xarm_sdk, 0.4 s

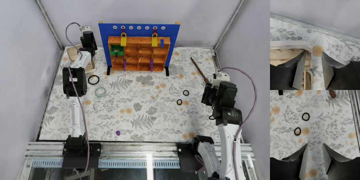R 227 -336 224, 80 -11 -60, -14 -99 -1, 30. L 672 332 108, 85 26 -45, 29 -96 1, 34. Camera -176 25 981, 50 0 -87, 0 -100 0
right.set_servo_cartesian([226.8, -336.3, 224.0, -179.0, -53.5, -9.0])
right.set_gripper_position(279)
left.set_servo_cartesian([671.8, 332.3, 108.2, 178.9, -62.9, 17.9])
left.set_gripper_position(311)

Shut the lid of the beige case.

right.set_servo_cartesian([226.7, -336.3, 224.1, -179.1, -53.6, -8.9])
right.set_gripper_position(276)
left.set_servo_cartesian([673.6, 336.6, 97.0, 180.3, -60.8, 16.7])
left.set_gripper_position(317)
